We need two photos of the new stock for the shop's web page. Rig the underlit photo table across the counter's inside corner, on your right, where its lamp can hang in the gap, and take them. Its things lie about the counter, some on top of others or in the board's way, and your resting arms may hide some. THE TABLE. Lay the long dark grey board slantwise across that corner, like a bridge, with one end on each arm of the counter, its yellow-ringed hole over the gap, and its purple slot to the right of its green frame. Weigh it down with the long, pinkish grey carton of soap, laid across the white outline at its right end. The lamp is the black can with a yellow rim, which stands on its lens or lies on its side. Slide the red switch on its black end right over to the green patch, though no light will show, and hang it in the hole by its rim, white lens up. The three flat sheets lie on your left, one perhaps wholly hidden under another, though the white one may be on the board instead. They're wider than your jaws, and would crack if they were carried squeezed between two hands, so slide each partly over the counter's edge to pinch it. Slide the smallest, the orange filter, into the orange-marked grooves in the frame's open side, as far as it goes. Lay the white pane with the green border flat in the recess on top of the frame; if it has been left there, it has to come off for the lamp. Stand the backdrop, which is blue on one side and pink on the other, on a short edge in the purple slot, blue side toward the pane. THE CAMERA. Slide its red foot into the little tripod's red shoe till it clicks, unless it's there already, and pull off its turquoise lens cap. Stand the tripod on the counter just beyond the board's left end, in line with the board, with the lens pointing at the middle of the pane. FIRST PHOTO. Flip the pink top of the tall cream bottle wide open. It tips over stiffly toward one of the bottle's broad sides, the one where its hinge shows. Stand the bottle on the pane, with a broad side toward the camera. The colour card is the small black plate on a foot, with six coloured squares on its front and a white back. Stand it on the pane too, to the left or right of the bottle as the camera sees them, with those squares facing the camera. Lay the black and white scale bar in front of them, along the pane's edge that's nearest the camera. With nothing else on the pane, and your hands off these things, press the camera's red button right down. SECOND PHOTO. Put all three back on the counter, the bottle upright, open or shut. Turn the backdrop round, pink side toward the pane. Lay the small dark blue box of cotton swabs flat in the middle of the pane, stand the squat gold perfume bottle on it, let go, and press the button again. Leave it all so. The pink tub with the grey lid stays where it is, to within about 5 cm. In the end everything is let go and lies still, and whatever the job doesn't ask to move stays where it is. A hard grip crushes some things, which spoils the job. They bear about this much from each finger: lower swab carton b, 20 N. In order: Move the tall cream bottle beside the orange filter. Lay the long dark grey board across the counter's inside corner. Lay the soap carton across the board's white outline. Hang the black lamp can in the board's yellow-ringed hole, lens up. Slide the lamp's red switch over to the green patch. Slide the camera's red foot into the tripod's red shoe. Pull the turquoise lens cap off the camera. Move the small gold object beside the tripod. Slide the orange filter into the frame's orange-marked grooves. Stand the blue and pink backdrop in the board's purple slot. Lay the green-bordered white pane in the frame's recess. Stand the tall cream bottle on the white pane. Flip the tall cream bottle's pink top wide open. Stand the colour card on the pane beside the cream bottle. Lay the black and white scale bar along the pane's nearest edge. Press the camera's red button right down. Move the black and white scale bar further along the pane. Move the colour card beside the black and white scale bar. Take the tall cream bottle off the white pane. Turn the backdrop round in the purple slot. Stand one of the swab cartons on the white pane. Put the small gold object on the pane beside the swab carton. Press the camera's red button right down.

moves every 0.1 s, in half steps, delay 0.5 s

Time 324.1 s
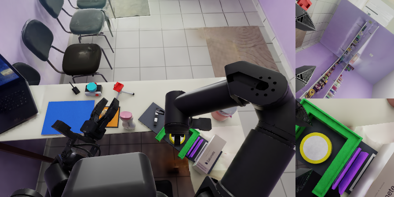C563 R537719314513599503491504401083e570590300 L463662338541501591573439468072e411685201

L495536512493498513500e491504513
L470628545477494542500e466514549
L412714578462486573500e437518590
L333726594457476590500e421512613
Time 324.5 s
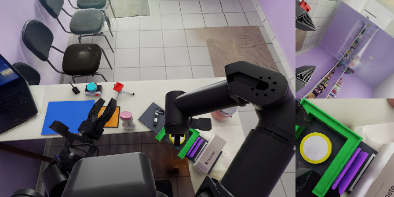C563 R537719314513599503491504401083e570590300 L462662338539502592574440470072e410685202

L291666590467472585500e425502609
L331582565483478560500e448494577
L424520531494490525500e477496536
L485498509
L498496504
